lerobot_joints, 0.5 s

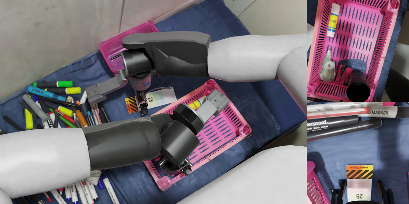R joints 55 23 -83 -69 8 60 50, 432 -97 12, 1 0 -100, 95 -30 0, 66. L joints -83 3 112 -106 -136 54 53, 216 -63 122, 0 0 -100, -97 -25 0, 67. Camera 124 51 900, 30 -19 -94, -54 -84 0
{"right_j1.pos": 54.7, "right_j2.pos": 23.0, "right_j3.pos": -83.3, "right_j4.pos": -69.2, "right_j5.pos": 8.4, "right_j6.pos": 59.9, "right_j7.pos": 49.8, "right_grip.pos": 93, "left_j1.pos": -83.4, "left_j2.pos": 2.7, "left_j3.pos": 112.3, "left_j4.pos": -105.8, "left_j5.pos": -136.4, "left_j6.pos": 53.7, "left_j7.pos": 53.3, "left_grip.pos": 95}

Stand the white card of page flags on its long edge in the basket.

{"right_j1.pos": 54.9, "right_j2.pos": 23.0, "right_j3.pos": -83.3, "right_j4.pos": -69.2, "right_j5.pos": 8.4, "right_j6.pos": 59.9, "right_j7.pos": 49.8, "right_grip.pos": 53, "left_j1.pos": -84.3, "left_j2.pos": 6.9, "left_j3.pos": 112.2, "left_j4.pos": -113.1, "left_j5.pos": -116.3, "left_j6.pos": 58.2, "left_j7.pos": 44.9, "left_grip.pos": 38}
